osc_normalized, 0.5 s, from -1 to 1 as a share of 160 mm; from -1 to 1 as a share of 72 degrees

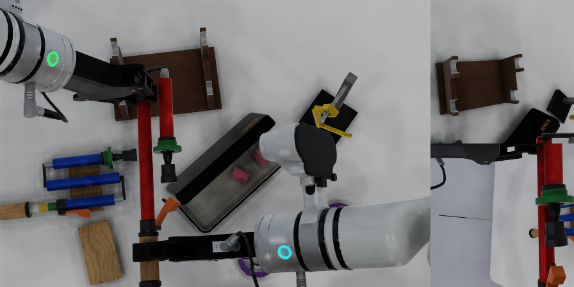R 237 77 188, 14 85 -50, 1 -51 -86, 20. L 409 63 207, 1 -50 -86, -14 -86 50, 15. Camera 152 22 924, 25 -4 -97, -16 -99 0

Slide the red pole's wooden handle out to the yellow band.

[-0.081, 0.009, -0.010, -0.004, -0.002, 0.002, 0.87, -0.006, 0.000, 0.000, 0.000, 0.000, 0.000, 1.00]
